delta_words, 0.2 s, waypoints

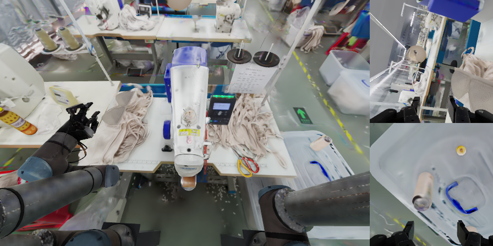R 763 682 121, 36 84 41, -80 5 60, 66. L -421 466 425, 8 19 98, 19 96 -20, 44. Camera 754, -3 81 59, 100 3 0

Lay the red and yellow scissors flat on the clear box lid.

R left 62 up 52 away 24 tipnear 7 ccw 13 tipleft 1 close 1 L right 0 tipaway 0 close 1
